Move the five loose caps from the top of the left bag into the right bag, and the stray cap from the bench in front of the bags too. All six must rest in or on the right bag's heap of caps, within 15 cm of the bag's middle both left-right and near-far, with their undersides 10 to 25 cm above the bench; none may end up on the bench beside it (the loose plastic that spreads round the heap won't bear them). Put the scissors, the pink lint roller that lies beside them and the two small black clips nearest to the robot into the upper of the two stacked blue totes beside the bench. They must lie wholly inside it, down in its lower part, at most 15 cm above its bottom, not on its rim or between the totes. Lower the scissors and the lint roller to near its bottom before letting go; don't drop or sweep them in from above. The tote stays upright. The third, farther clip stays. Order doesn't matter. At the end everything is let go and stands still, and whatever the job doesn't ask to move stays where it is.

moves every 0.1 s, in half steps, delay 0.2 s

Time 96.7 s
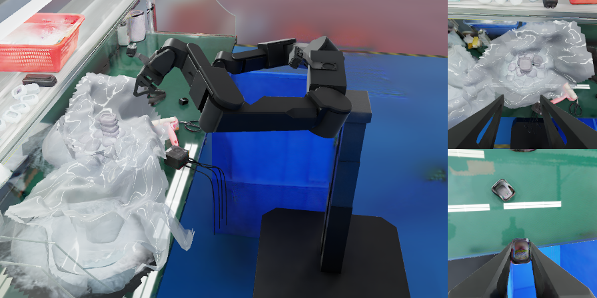C535 R484766748471594520522486597030e567716770 L430688609436577509512499599061e500661543

R652528545503526466500e556434514
R635516536502526469500e549444508
R613510527502522476500e540456506
R580502518502516484500e530468504
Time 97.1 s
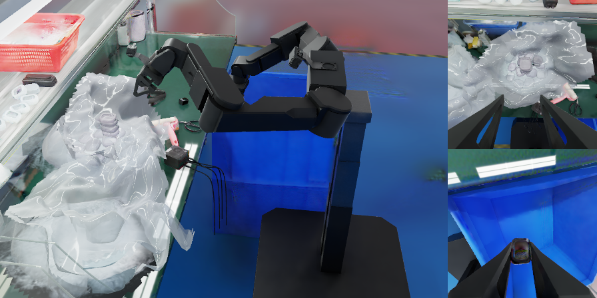C535 R522777760508597523538476589030e579701775 L430688609436577509512499599061e500661543

R544496507500508492500e518480501
R505492503e506490500
R488490499
R486490498
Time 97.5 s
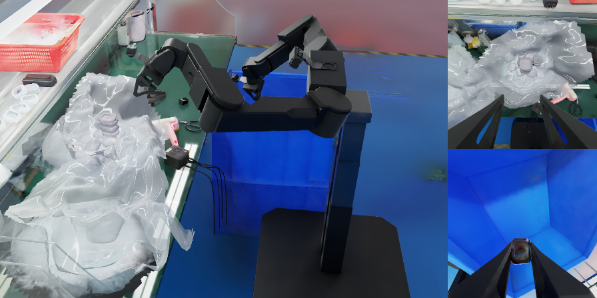C535 R535779763519596522542471586030e584696775 L430688609436577509512499599061e500661543

R488492499
R486492498
R488492499
R490494499
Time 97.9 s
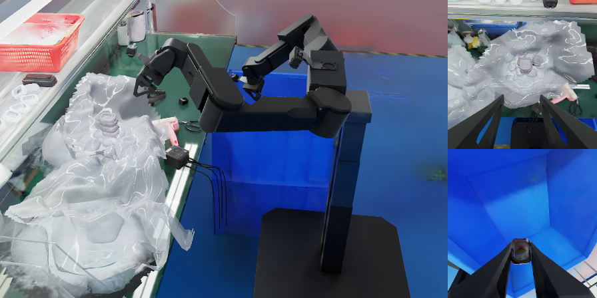C535 R534779762519596522542472586030e584696775 L430688609436577509512499599061e500661543

R494498499
R494498499
hold
hold
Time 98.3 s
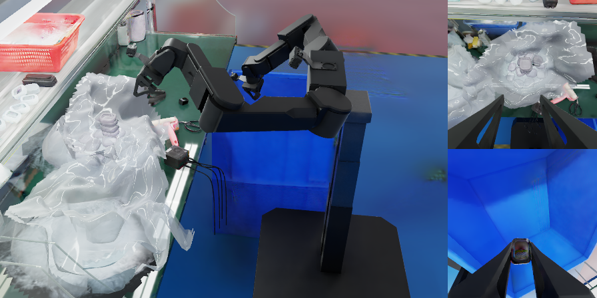C535 R533778763517596523543472586030e584696775 L430688609436577509512499599061e500661543

hold
R500528508500504506500
R502558515501508511500
R516576518501510504500
R518584519501512502500
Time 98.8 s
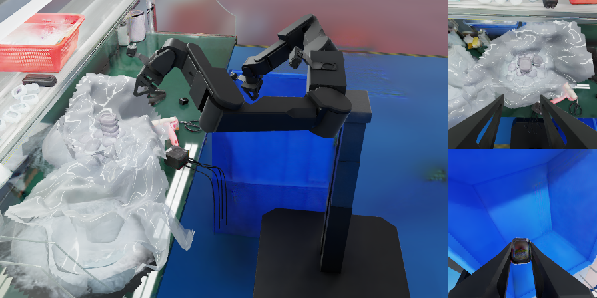C535 R531780763512597523545475586030e584696775 L430688609436577509512499599061e500661543

R511580521502512507500
R515580520502510507500
R517580523503510505500
R517582521501512504500
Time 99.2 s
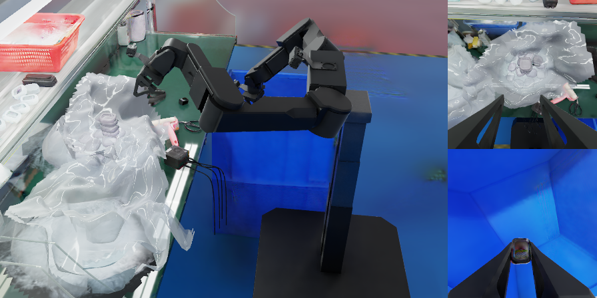C535 R532794766506597523553477582030e582701775 L430688609436577509512499599061e500661543

R515582520500512506500
R517580523502512507500
R518582525502512507500
R519582523500512506500
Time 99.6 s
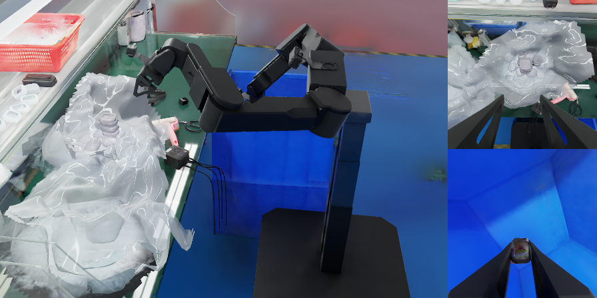C535 R533808770500597523559481578030e580707774 L430688609436577509512499599061e500661543

R523584524501512504500
R522582526503512505500
R523582524503512505500
R523584522503512505500
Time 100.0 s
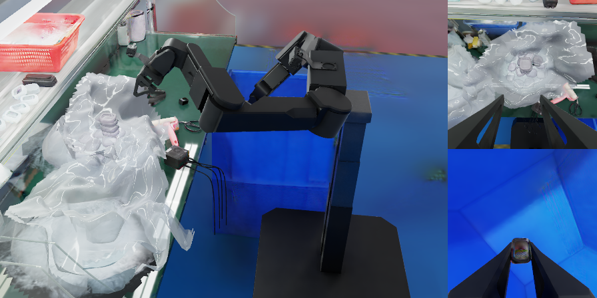C535 R533824774492597524566487574030e579717772 L430688609436577509512499599061e500661543

R525584525502514507500
R525584525502514507500
R529582526503514505500
R528584528503514505500
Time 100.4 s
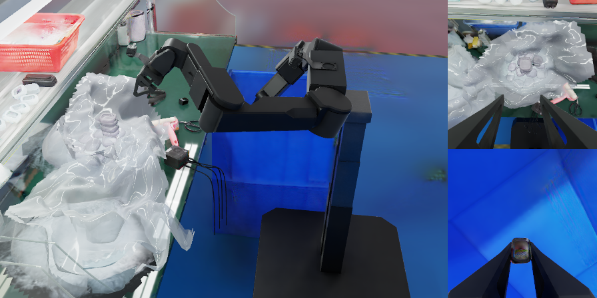C535 R533838777486596525572492569030e578727769 L430688609436577509512499599061e500661543

R530582526503512505500
R532584529503514505500
R534584529503514505500
R534584529505514505500
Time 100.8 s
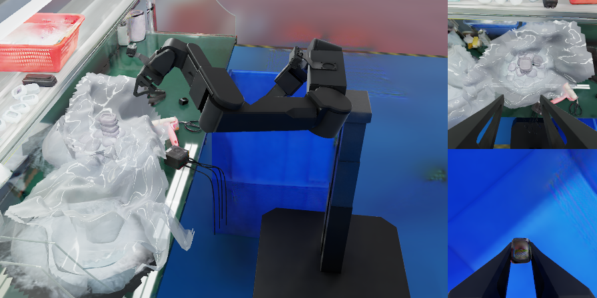C535 R533850780480594526576498565030e577737765 L430688609436577509512499599061e500661543

R537570526506512501500
R539556524504510499500
R532530519502506499526
R533516517503506495526
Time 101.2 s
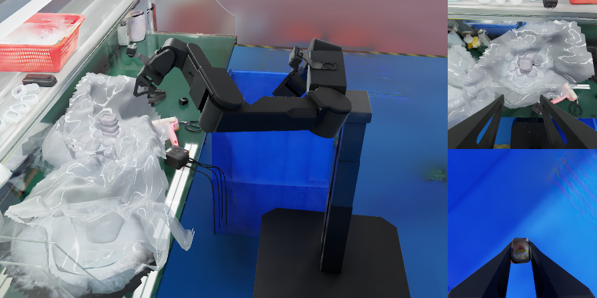C535 R533863783476593528580503560030e574747758 L430688609436577509512499599061e500661543

R527508507501502494518
R524508502
R521508499
R521508499
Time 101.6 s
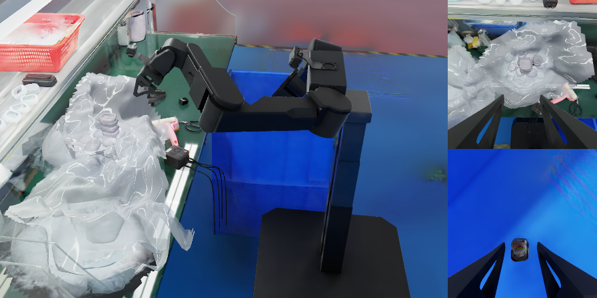C535 R534865785476592530581502558055e573750756 L430688609436577509512499599061e500661543

R518508501
R512468501
R506428500
R493400494
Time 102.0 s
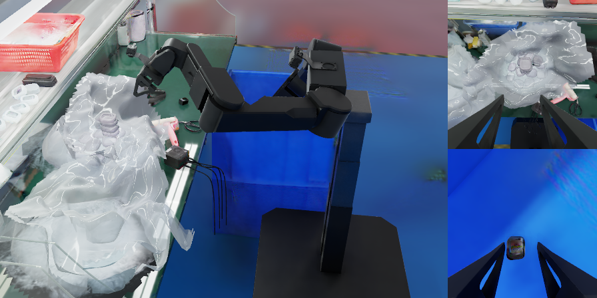C535 R537865785479593531582500557055e574748757 L430688609436577509512499599061e500661543

R484394498499496506500
R486424484497496505500e539444533
R491450477495496503500e532466519
R496478483
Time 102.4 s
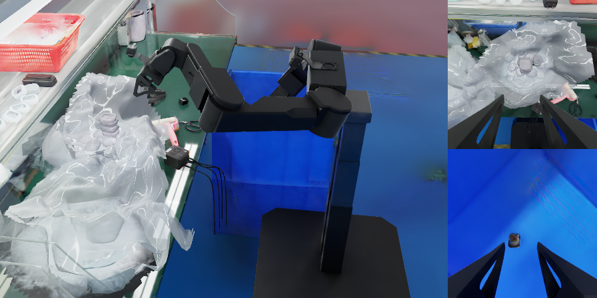C535 R538848788479592533583499556055e581736765 L430688609436577509512499599061e500661543

R493490486
R500494500
R503494505
R501494504
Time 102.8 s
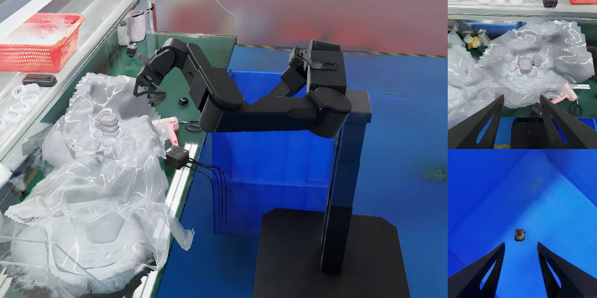C535 R537845785478593530582501557055e584733767 L430688609436577509512499599061e500661543

R501494504
R501496502
hold
hold
hold
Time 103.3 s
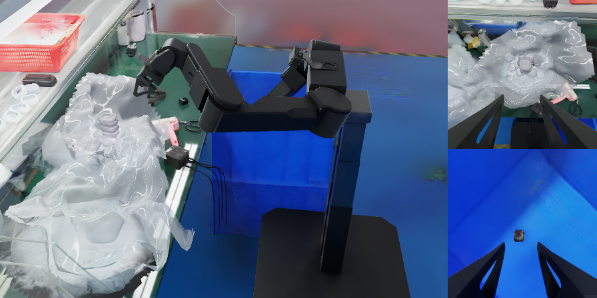C535 R537844785478593531582501557055e585731768 L430688609436577509512499599061e500661543

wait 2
R497452497500496500508
R493406496501494502508
R484374496501490504505
R477372492501490504500
R473382475499490504500
R470384472499488506500
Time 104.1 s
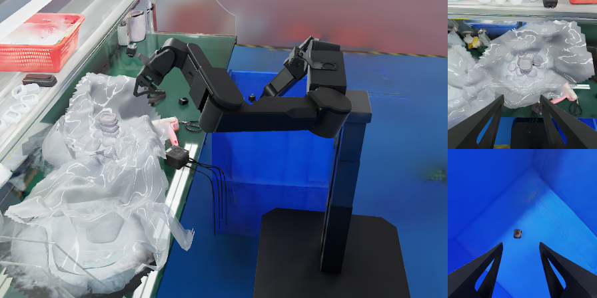C535 R537826787477592532580499560062e588718772 L430688609436577509512499599061e500661543

R458382471499490506500
R449378473500490506500
R425382462499488512500
R420390457499488510500
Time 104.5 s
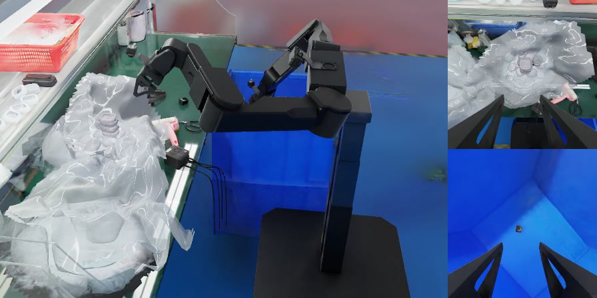C535 R536805784477592532576497564062e591701775 L430688609436577509512499599061e500661543

R411400453499490510500
R400406448499490510500
R391416441499488512500
R387430426497488514500
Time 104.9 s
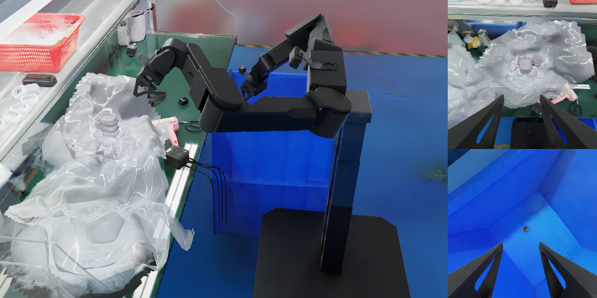C535 R525785778476592531573496568062e592696775 L430688609436577509512499599061e500661543

R392432431498490510500e441562495
R393432434498490508500
R395436434498490508500
R394432438500488508500
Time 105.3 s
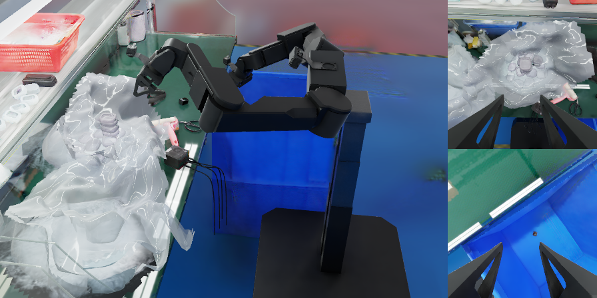C535 R506770768471591531569498572062e584704775 L430688609436577509512499599061e500661543

R408444450500492508500
R419458461500494506500
R428466465501494502500
R446470478
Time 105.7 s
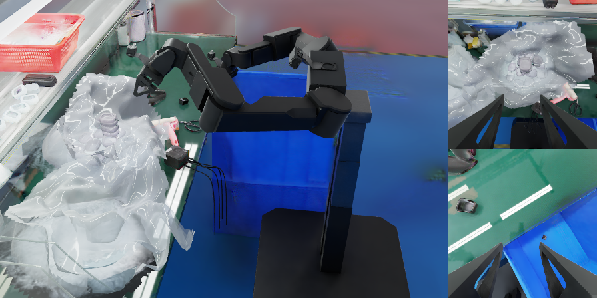C535 R490760756466590528564500577062e569707773 L430688609436577509512499599061e500661543

R440476475500498506500
R437486472501498504500
R418482458501494504500
R438482468501494504500
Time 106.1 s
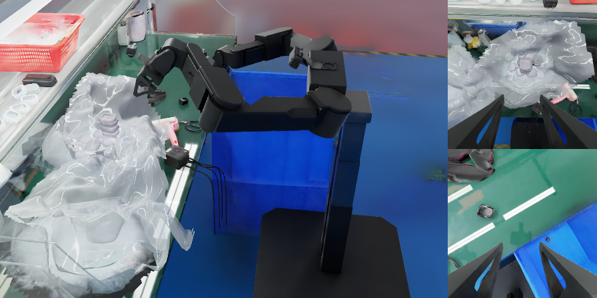C535 R481756752465590527562500579062e559706770 L430688609436577509512499599061e500661543

R447490480
R451500483503498503500
R444502476
R447498472501496504500
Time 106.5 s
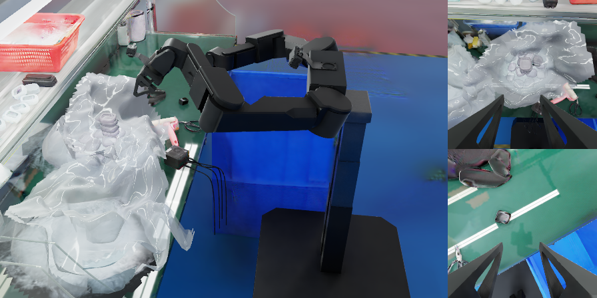C535 R470757746464590527560500580062e549708766 L430688609436577509512499599061e500661543

R458494485
R465492491
R471488491
R474488489
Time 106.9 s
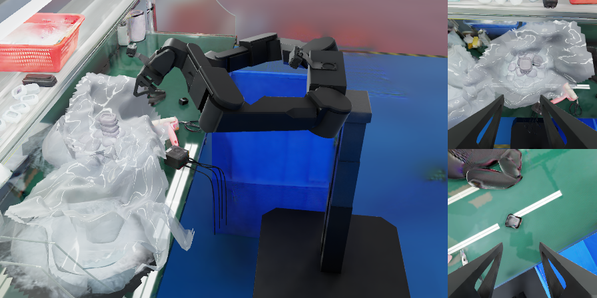C535 R465759742464590526559500581062e544709763 L430688609436577509512499599061e500661543

R473488491501498504500
R471490491
R472490489
R472490489
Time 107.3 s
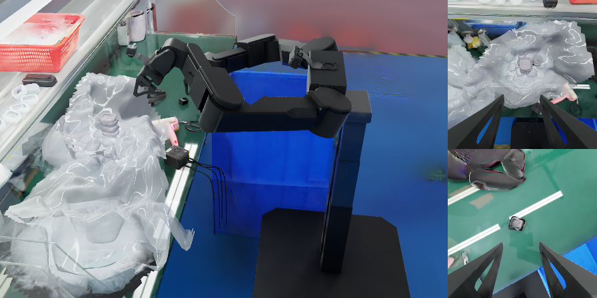C535 R463760741464590526558500581062e542710762 L430688609436577509512499599061e500661543

R475488492501498504500
R481486493
R484484496
R484486496
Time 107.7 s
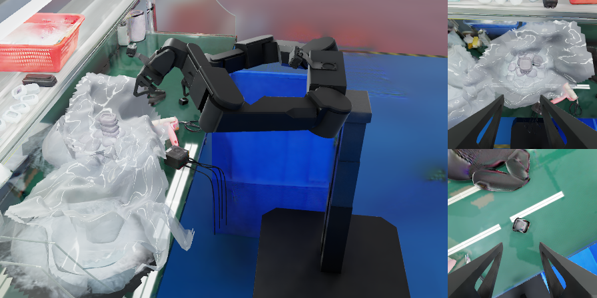C535 R460760740463589525557500582062e540711760 L430688609436577509512499599061e500661543

R484484496
R484484496
R489486495
R494494499
hold
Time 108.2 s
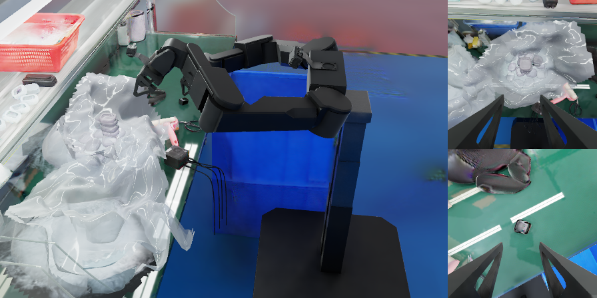C535 R459759740462589526557501582062e539710760 L430688609436577509512499599061e500661543

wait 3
R484520514
R472542530
R482548529
R498570522498506493500
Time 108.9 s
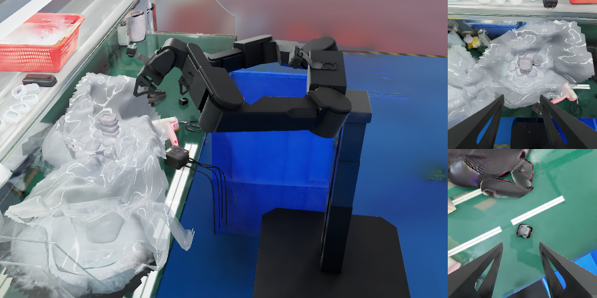C535 R455759741459587527555501583062e538711759 L430688609436577509512499599061e500661543

R497584514497502495500
R501574504495502495500
R509560504496502493500
R505542505
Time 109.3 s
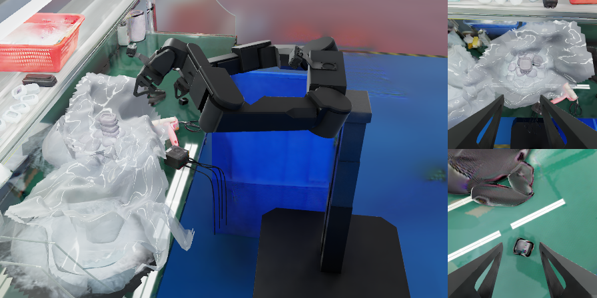C535 R451768745458587528556501583062e537716758 L430688609436577509512499599061e500661543

R505532503497502495495
R511530497498502493495
R511520497497502495491
R511518497497500497491
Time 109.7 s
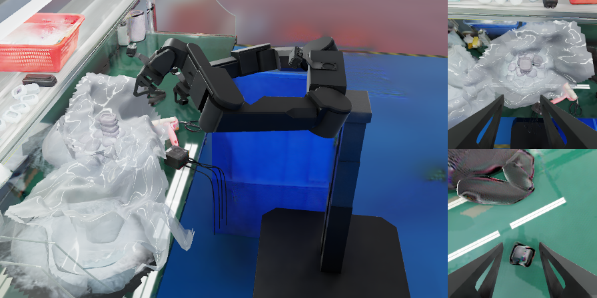C535 R450772746459587528557501582059e537719757 L430688609436577509512499599061e500661543

R511518497497500497491
R513520497497502495491
R511514499499500496491
R504506499500500498491
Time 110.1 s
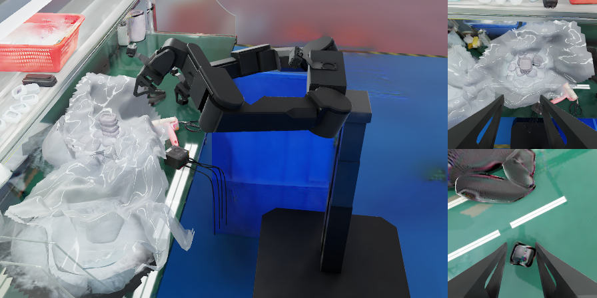C535 R450773746460587527557501582046e537719756 L430688609436577509512499599061e500661543

R502504500500500500491
R500502500500500500491
R504504499500500500491
R502504499500500500495
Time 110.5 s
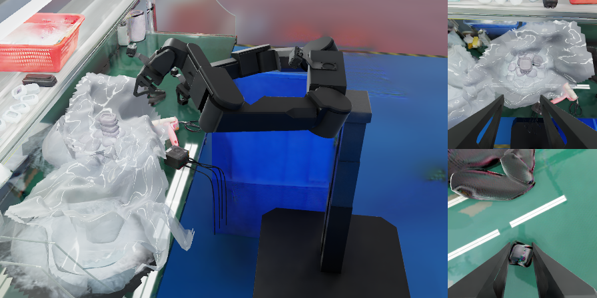C535 R451774746460588527557501582035e537719756 L430688609436577509512499599061e500661543

R502504500500500498495
R506476501500500498495
R508442502500500500505
R522424510
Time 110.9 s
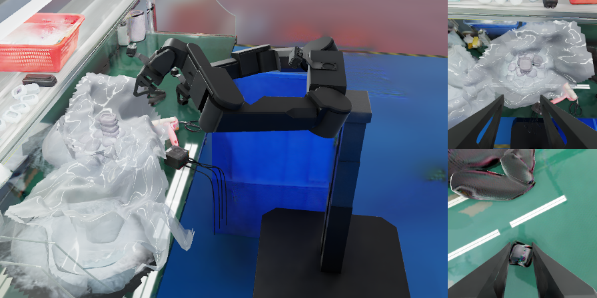C535 R451774746461588527558501582035e538719757 L430688609436577509512499599061e500661543

R531412522502500507500
R533424523500502506500
R527444515
R507462504
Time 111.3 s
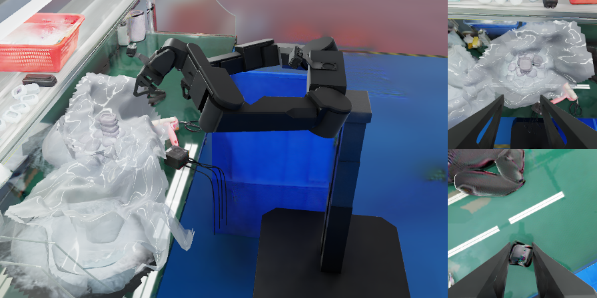C535 R459765748464590526559500581035e542714761 L430688609436577509512499599061e500661543

R496470501
R493476504
R492476506
R492476506
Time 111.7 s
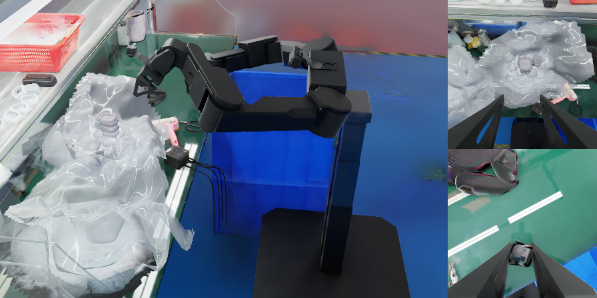C535 R461763748464590525558501581035e544712763 L430688609436577509512499599061e500661543

R492476506
R495480505
R497490503
R500496502
hold
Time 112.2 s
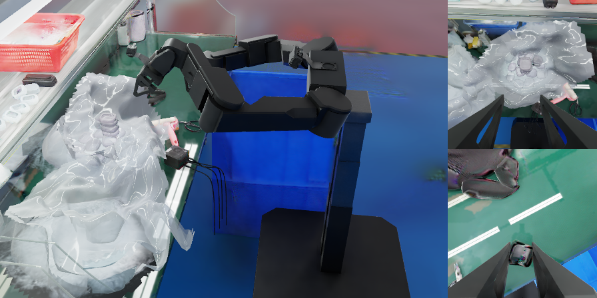C535 R460761748462589526558501581035e545711763 L430688609436577509512499599061e500661543

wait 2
R527504507500502498500
R556508516
R577516524
R559524513497502495500
R557526504495500495500
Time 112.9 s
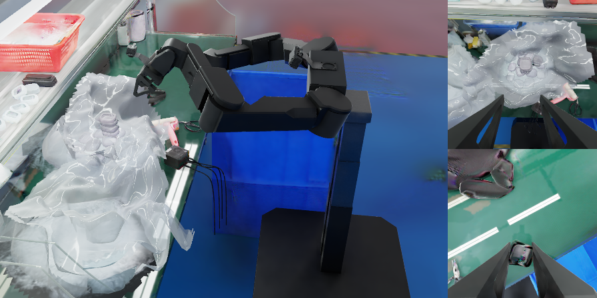C535 R466759751461588528559501580035e549709765 L430688609436577509512499599061e500661543

R559518505
R581526514497502495500
R562522516500504494500
R550518506
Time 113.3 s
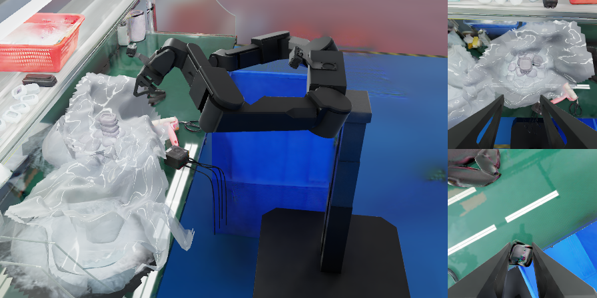C535 R477761754463589527560501580035e559710769 L430688609436577509512499599061e500661543

R559518505497498497500
R584526517496502493500
R559516519
R551516509
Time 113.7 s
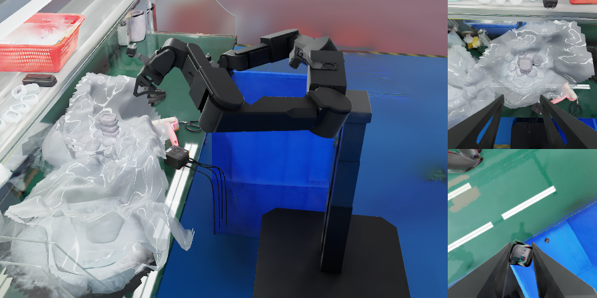C535 R489764757465590527561501579035e569708772 L430688609436577509512499599061e500661543

R559522505496500499500
R583530515498502493500
R557516519
R549522510
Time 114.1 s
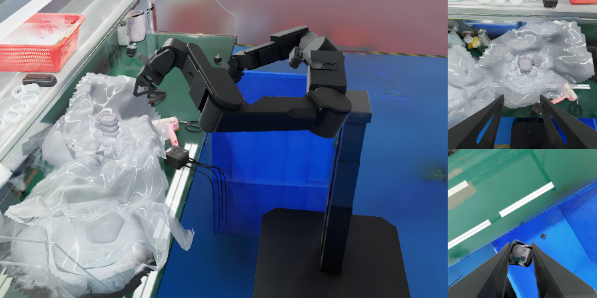C535 R500766760466590526562501578035e579706774 L430688609436577509512499599061e500661543

R554536507496500499500
R580548518498502491500
R555526520501504494500
R540532512
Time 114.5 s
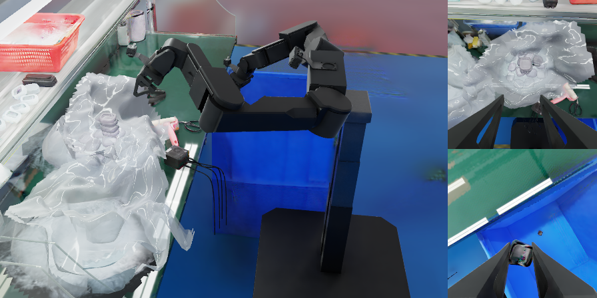C535 R510771763466591525563502578035e588701775 L430688609436577509512499599061e500661543

R542550505497502497500
R565570512498502491500
R547546516500502494500
R541554517500504492500
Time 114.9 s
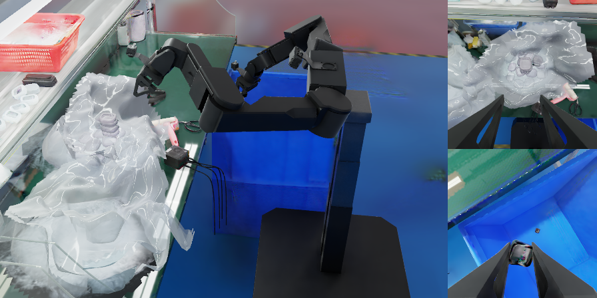C535 R517777765465590524563504577035e592696775 L430688609436577509512499599061e500661543

R533566515500504494500
R547588512498504491500
R534568504498504493500
R527570499498504493500
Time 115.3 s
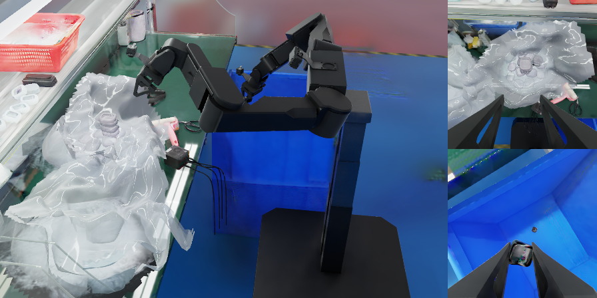C535 R523787768466590526564502577035e592695775 L430688609436577509512499599061e500661543

R518576501
R525596500498504493500
R527574501498504493500
R518568501
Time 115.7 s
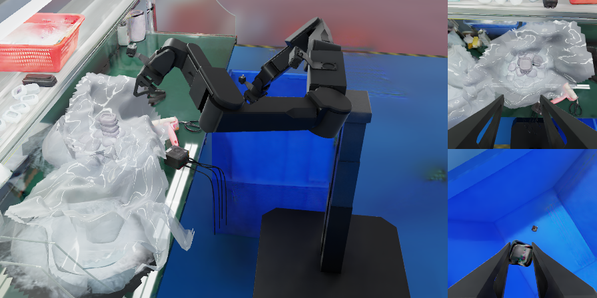C535 R526797768467591525565502576035e591700775 L430688609436577509512499599061e500661543

R520576503
R524594504500502494500
R526576494498502493500
R524570502500502494500
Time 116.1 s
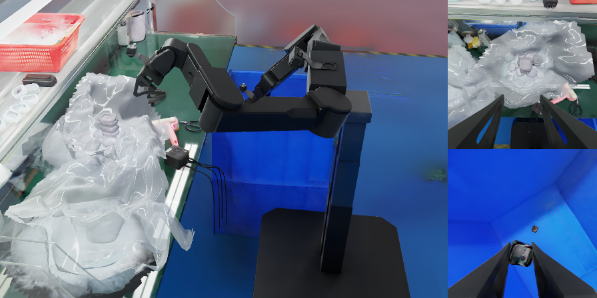C535 R527810768467591525565503576035e589710774 L430688609436577509512499599061e500661543

R522576503
R526594504500504494500
R527574492498504493500
R527570501500504494500
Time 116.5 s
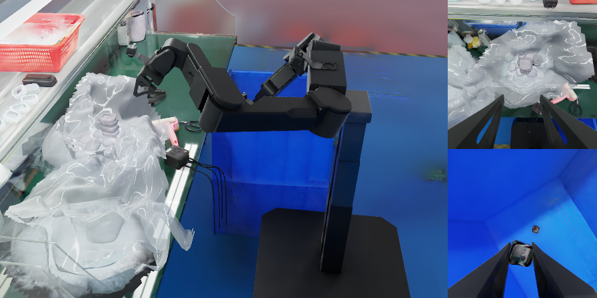C535 R527822769468592524565503576035e588718772 L430688609436577509512499599061e500661543

R523574506
R529594507
R528574495500502494500
R532570498500502494500
